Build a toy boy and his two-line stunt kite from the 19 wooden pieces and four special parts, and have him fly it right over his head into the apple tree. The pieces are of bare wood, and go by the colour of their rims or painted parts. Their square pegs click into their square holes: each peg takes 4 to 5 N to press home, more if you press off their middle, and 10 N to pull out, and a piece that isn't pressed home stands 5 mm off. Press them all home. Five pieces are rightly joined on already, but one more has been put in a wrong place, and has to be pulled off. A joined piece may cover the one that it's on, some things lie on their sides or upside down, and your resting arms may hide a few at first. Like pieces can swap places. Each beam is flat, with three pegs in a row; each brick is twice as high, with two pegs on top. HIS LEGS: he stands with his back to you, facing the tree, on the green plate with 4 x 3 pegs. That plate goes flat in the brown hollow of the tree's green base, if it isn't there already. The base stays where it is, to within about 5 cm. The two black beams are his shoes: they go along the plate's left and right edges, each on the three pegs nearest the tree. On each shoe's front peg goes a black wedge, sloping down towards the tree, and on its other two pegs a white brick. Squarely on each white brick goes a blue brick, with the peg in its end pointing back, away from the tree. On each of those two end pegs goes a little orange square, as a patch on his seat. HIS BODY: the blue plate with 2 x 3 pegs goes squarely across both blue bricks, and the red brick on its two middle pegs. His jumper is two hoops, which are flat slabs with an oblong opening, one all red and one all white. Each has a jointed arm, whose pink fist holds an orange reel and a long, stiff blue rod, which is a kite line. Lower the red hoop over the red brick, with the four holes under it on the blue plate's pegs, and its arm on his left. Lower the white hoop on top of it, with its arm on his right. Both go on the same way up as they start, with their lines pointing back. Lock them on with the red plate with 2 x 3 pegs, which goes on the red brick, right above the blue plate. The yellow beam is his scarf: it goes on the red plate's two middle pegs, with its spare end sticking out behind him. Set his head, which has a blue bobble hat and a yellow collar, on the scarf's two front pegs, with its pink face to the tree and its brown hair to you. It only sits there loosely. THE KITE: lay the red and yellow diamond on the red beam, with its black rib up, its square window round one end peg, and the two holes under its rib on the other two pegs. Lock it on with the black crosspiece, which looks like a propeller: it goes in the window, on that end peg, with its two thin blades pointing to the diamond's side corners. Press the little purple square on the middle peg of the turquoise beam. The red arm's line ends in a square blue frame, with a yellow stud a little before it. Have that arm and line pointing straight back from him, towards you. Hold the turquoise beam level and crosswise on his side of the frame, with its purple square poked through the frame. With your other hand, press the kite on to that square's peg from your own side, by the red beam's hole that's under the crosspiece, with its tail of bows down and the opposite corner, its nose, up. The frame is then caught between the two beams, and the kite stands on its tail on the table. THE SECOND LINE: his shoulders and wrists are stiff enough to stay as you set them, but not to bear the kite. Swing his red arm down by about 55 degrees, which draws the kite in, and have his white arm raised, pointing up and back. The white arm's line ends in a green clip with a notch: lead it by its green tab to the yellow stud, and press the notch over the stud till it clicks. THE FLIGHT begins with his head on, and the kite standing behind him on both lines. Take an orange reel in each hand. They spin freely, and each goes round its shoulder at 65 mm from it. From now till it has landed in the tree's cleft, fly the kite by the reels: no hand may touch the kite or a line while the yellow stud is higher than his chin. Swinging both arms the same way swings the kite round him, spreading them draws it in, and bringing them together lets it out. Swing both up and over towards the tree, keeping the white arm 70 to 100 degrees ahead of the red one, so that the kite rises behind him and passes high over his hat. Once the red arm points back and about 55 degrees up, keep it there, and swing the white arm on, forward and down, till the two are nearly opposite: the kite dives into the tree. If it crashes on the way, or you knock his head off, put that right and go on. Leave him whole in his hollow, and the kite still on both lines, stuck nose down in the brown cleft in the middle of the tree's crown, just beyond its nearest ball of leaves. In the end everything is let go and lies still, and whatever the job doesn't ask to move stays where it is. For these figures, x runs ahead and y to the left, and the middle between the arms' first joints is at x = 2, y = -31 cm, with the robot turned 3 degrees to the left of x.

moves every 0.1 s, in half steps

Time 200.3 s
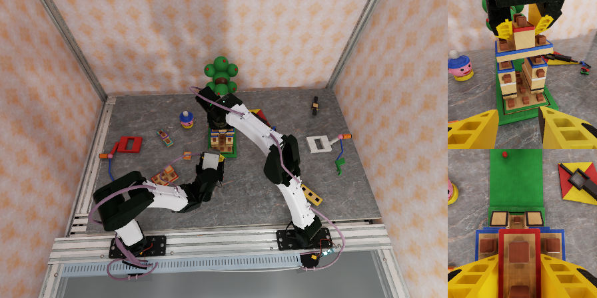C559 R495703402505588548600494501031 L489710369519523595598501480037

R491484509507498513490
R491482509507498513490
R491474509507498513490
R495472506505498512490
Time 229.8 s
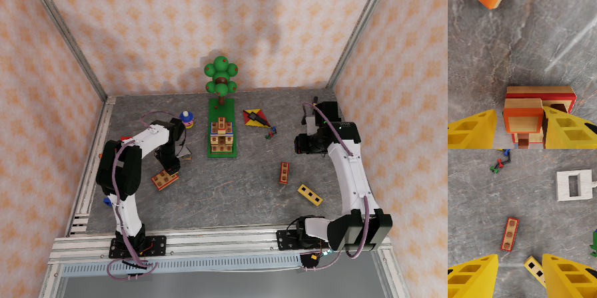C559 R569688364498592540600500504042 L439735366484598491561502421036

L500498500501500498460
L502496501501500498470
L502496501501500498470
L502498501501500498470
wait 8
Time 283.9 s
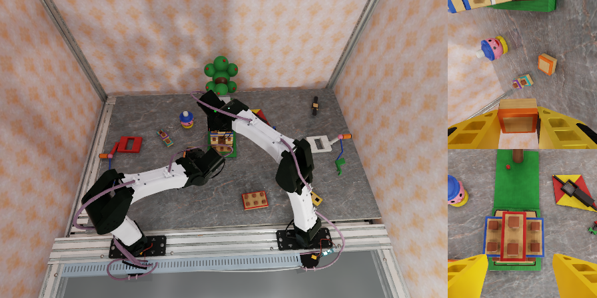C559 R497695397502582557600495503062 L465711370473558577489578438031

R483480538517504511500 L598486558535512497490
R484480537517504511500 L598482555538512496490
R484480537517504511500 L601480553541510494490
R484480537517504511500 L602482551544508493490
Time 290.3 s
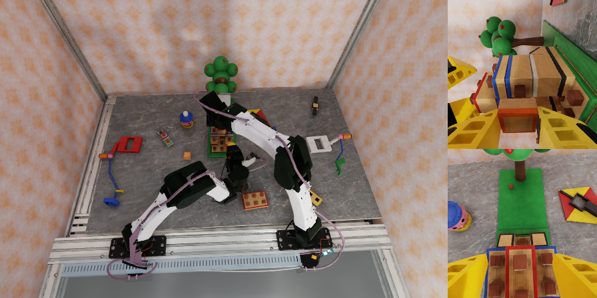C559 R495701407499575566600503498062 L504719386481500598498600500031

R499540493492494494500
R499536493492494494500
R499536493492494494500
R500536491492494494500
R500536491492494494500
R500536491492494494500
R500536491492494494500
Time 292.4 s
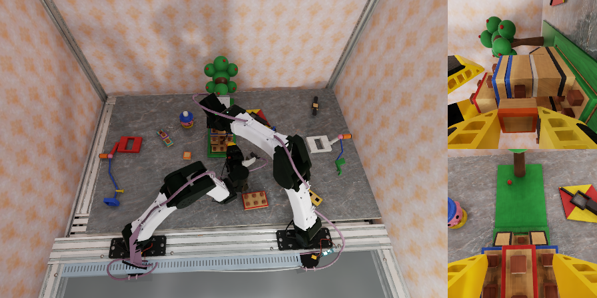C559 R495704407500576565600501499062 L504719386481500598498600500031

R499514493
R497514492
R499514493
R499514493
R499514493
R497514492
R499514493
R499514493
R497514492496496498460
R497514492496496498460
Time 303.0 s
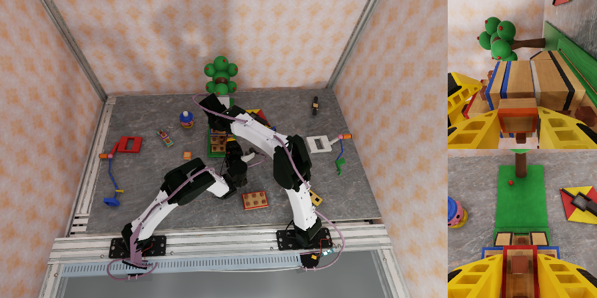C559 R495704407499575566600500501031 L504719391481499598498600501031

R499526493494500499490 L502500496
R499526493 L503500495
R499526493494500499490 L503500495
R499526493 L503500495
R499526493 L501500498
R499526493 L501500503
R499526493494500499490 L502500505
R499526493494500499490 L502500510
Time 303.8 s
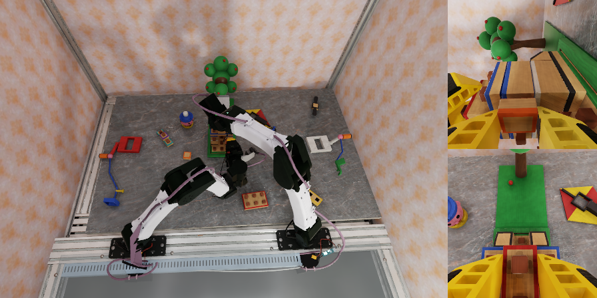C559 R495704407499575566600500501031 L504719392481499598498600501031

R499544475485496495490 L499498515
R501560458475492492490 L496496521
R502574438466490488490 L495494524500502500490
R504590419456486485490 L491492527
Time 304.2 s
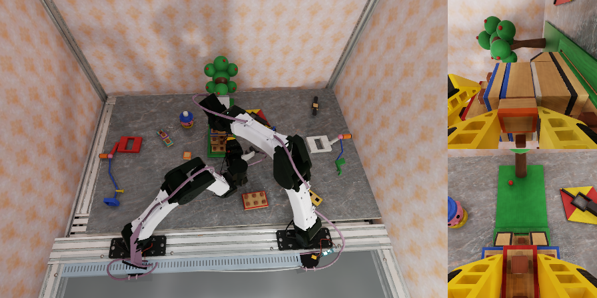C559 R495704407499575566600500501031 L504719393480499598499600501031

R510602404447484480490 L489490530501504498490
R514614386439482479490 L487490536
R514614386439482479490 L488490534
R513614388440484477490 L488490534
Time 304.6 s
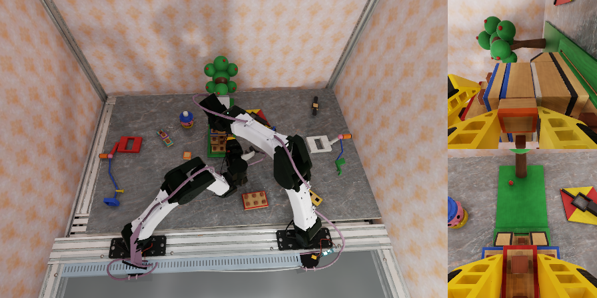C559 R495704407499575566600501501031 L504719393481499598499600501031

R513612388440484477490 L488490534
R513614388440484477490 L488490534
R513614388440484477490 L488490534
R513614388440484477490 L488490534
R513612388440484477490 L488490534
R513614388440484477490 L488490534
R513612388440484477490 L488490534
R513614388440484477490 L488490534
R513612388440484477490 L488490534
R513614388440484477490 L488490534
R513614388440484477490 L488488534
R500500500500500500490 L500500500500500500490
hold
R500504496
R496508491
R494508490 L498500504500500500525
R494506490 L498500504500500500525
R494506490 L498500504500500500522
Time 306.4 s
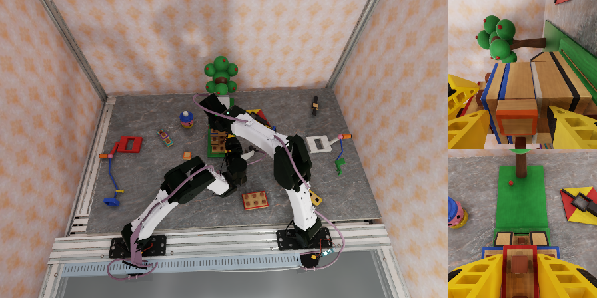C559 R495704407499575566600500501031 L503719394480499598499600501054

R494508490
R494506490 L505498494
R496506491 L505498494
R496506491 L505500494
R494506490 L505500494
R494508490 L505500494
R494506490 L505500494
R494508490 L505500494
R494506490 L504500496
R496508491 L502500496
R494506490
R494506490
R494506490
R494506490
R496508491 L506486474502500496500
R496508491 L511474452503500495500
R494506490 L508474439500498496500
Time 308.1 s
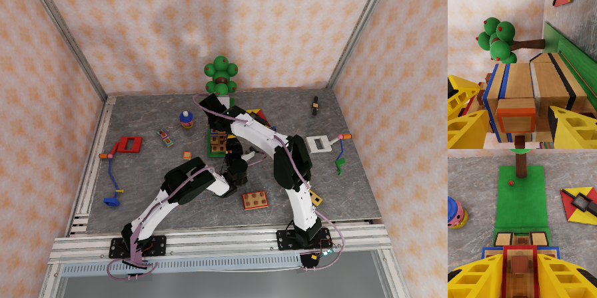C559 R495704407499575566600500501031 L505720392482500598498600500055

R494508490 L500472433
R494508490 L470460461494490495506
R494508490 L444446488489486495506
R496506491 L419442502483482494500
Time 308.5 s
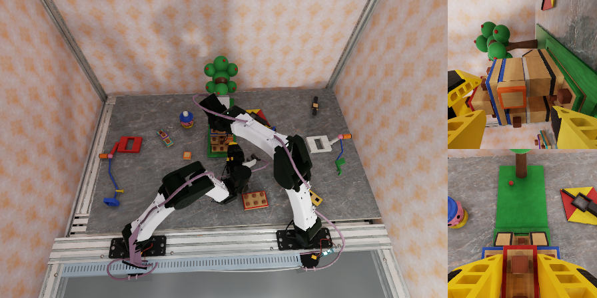C559 R495704407499575566600500501031 L505720385483503599496600496060

R494508490 L401450506479478496500
R496508491 L388470500475476501500
R497506492 L385488489473478505500
R497506492 L403498483477482506500
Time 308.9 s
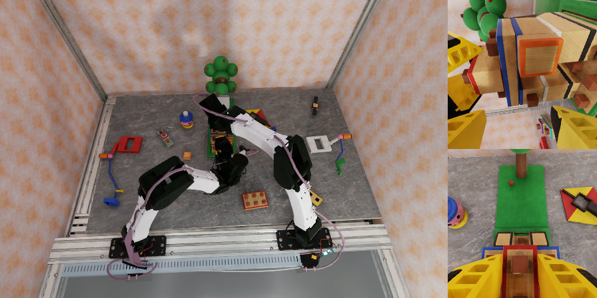C559 R495704407499575566600500501031 L491714387473515595500599484060

R497506492 L403498474479482507500
R497506492 L401494471479482505500
R497506492 L396488466480482504500
R497508492 L393478464483480503500
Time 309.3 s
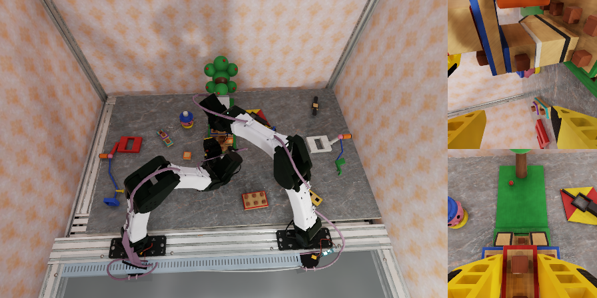C559 R495704407499575566600500501031 L479715384466525591500596474060

R497506492 L391478459483478503500
R499506493 L393482455484478505500
R499506493 L390484447484478505500
R499506493 L389484445485478508500
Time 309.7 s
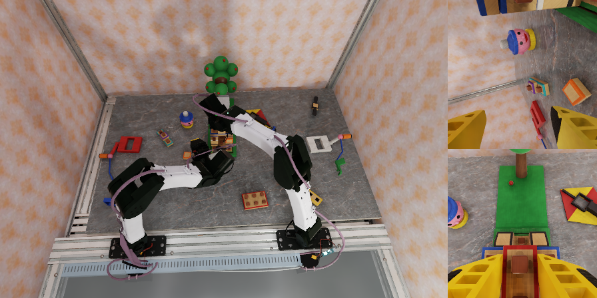C559 R495704407499575566600500501031 L466713379458532585503594466060

R499506493 L390482443485478508500
R499506493 L391478441487478507500
R499506493 L390476438487476509500
R499506493 L393476436488478510500
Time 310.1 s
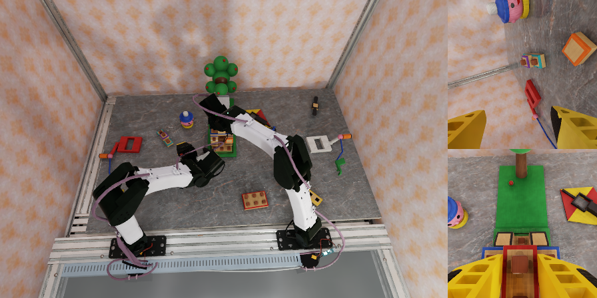C559 R495704407499575566600500501031 L455712373451537579506592460060

R499506493 L392478435487476507500
R500506496 L391480432487474504500
R500506496 L413484446488480505500
R500506496 L441496466489480495500
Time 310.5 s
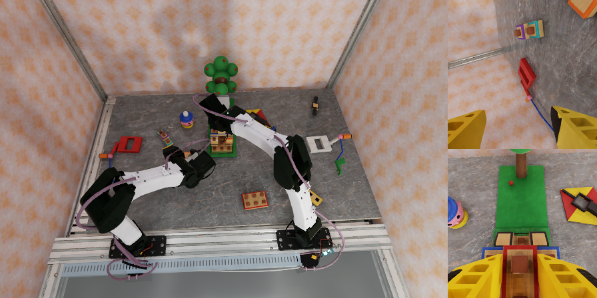C559 R495704407499575566600500501031 L443710366443543570513589456060

R500506496 L462508481487480485500
R500506496 L472520493487476476500
R500506496 L484524501487476469500
R500506496 L492528503487476467500
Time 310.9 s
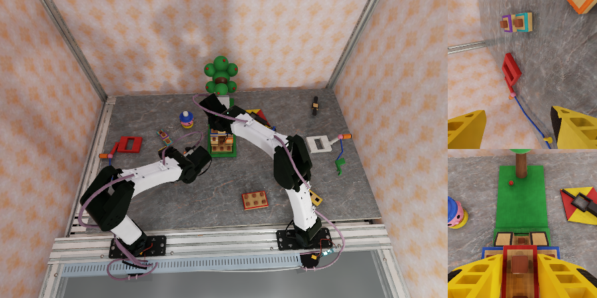C559 R495704407499575566600500501031 L440714367443556561531583453060

R500506496 L495528502486476466500
R500506496 L497524501487476464500
R500504496 L499522502487474462500
R500504496 L500520500487474462500
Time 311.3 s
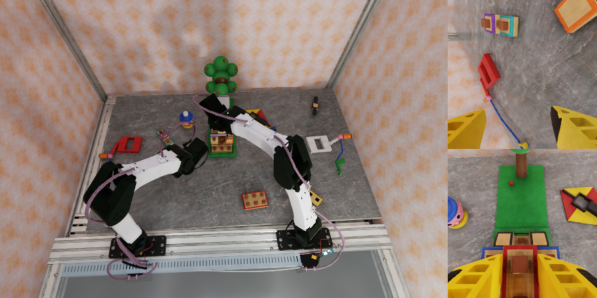C559 R494704407499575566600500501031 L441718368449569552551573454060

R499504497 L502520501487474462500
R499504497 L504518502487474462500
R499504497 L506516501487474462500
R499504497 L508514502487472462500
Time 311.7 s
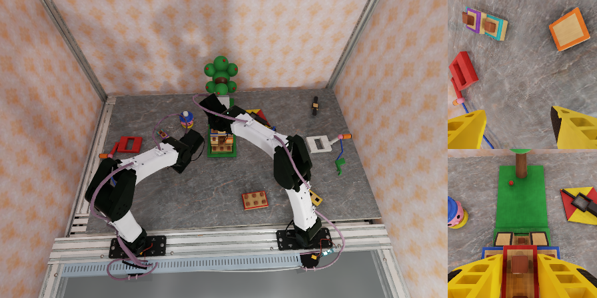C559 R494704407499575566600500501031 L443722371461582541573555460060

R499504497 L508512502487472462500
R499504497 L508510502487472464500
R499504497 L509508500487472464500
R499504497 L511506501487472462500
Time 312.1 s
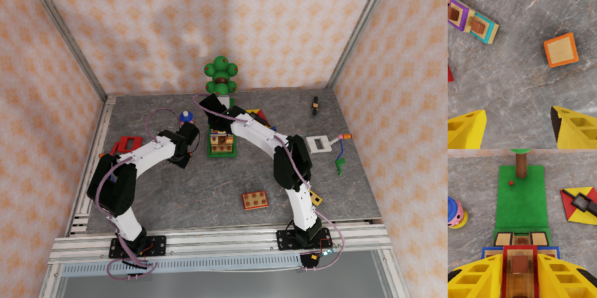C559 R494704407499575566600500501031 L446725374473591533588537470060

R499504497 L513504502486472462500
R499504497 L513500504486472462500
L514498507486472462500
L517496506486474462500
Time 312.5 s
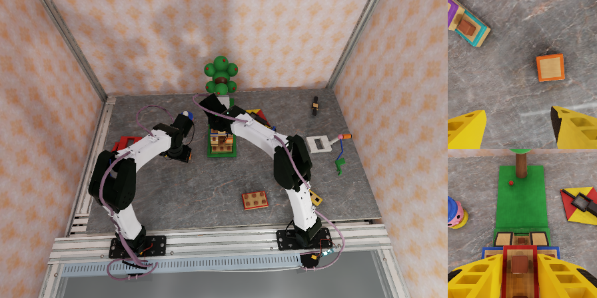C559 R494704407499575566600500501031 L448725377489596526597516482060

L517496506487476464500
L523500507487482471500
L525504508489488481500
L524506505490492488500
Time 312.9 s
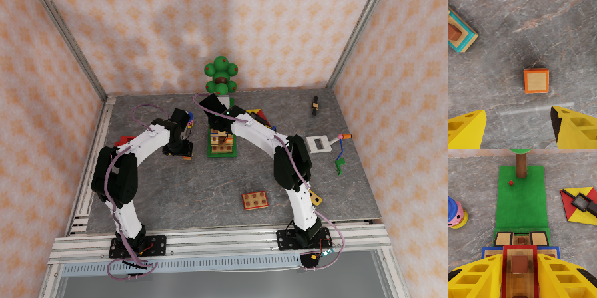C559 R494704407499575566600500501031 L452726380500598522600502491060

L519506503491496496500
L515504501494498499500
L512502499
L510502498
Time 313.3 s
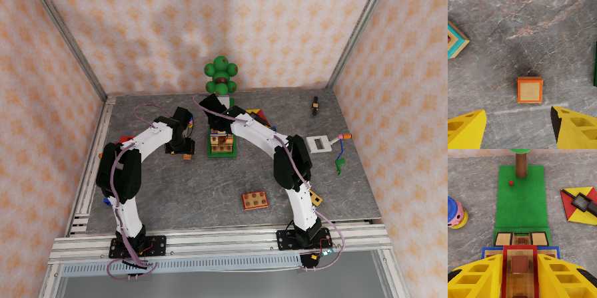C559 R494704407499575566600500501031 L454727382502598520600500494060

L513500497
L514500498
L513500497496502503500
L508498493496502504500
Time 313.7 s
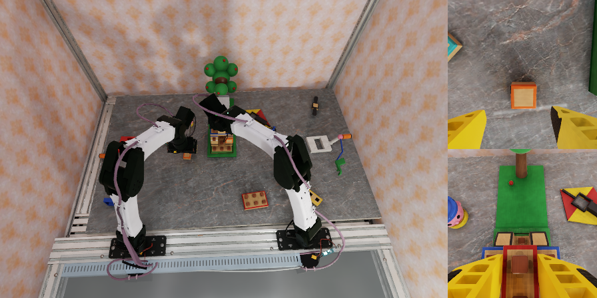C559 R494704407499575566600500501031 L456728384502598520600499495060

L503498490496502504500
L499496488496502504500
L499496488496502504500
L499496488496504503500
L499496488496504503500
L499496488496504503500
L497496487496504504500
L497496487496504504500
L497496487496504504500
L498496490496504503500
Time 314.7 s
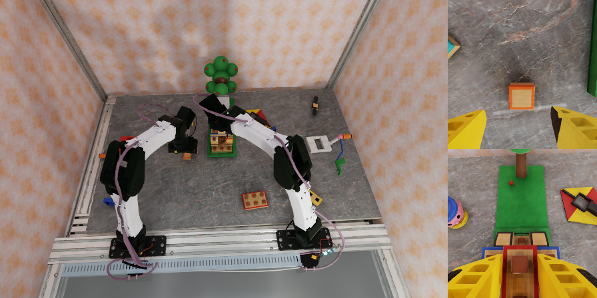C559 R494704407499575566600500501031 L457728384502598520600499495060

L498496490496504503500
L498496490
L500496491
L499496493
L499496493
L499496493
L499496493
L499496493
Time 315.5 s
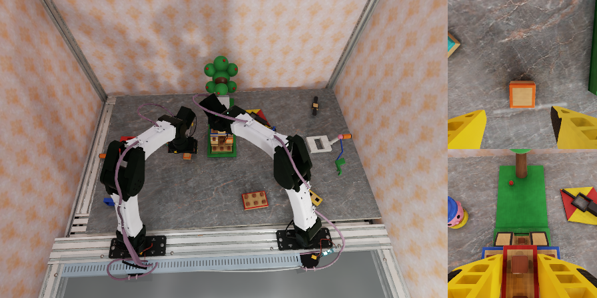C559 R494704407499575566600500501031 L456729384501598519600500495060

L499496493
L500496496
L502496496
L501496498
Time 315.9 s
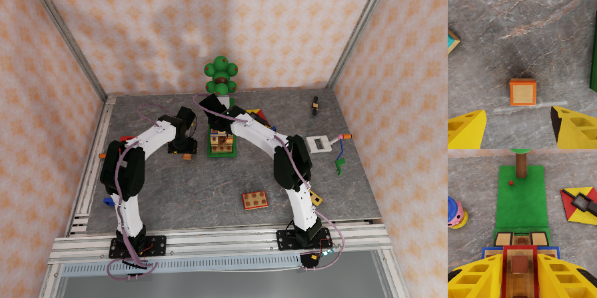C559 R494704407499575566600500501031 L456729383501598518600500495060

L501494498
L500494500
L500496500
L502494501
L500496500
L500496500
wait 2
R502500501 L500496500
R504496504502502501490 L500496500
R507496508
R505496507
R505496507 L500496500
R505496507
R505496507
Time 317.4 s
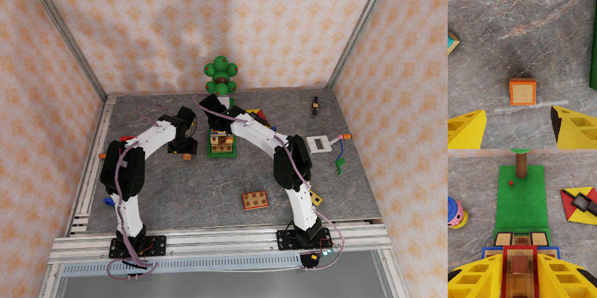C559 R494704407499575566600500501031 L456728383501598518600500493060

R505496507
R505496507
R505496507
R505496507
R505496507
R505496507
R505496507
R505496507
R504496506
R502496505
R502496505
R504496506
R504496506
R500496504
R500496504
R500496504
R500496504
R500496504
R500496504
R501496503
R501496503 L501498498
R501496503 L502498496
R501496503 L502500496
R501496503 L502502496
